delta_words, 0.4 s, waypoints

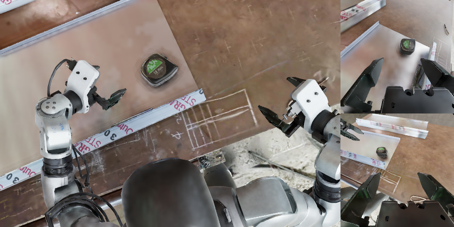R 224 765 157, -57 57 59, 73 4 68, 82. L -141 841 207, 59 58 56, 75 -13 -65, 82. Camera 956, 0 99 15, 100 0 0

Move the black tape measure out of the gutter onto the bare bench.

L right 79 down 37 away 33 cw 9 tipleft 9
